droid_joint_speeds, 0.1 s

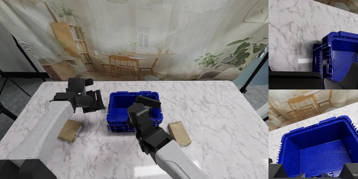R joints 33 90 72 -16 22 35, 400 -7 190, 85 11 -52, -7 -95 -31, 36. L joints 2 110 99 -43 15 -11, 467 187 151, 57 -23 -79, 3 -95 31, 55. Camera 102 -10 715, 68 1 -74, 2 -100 0

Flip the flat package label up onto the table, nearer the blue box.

[0.30, 0.02, -0.05, -0.04, 0.08, 0.59, 0.63, 0.21, -0.11, -0.32, 0.23, 0.23, 0.04, 0.26]
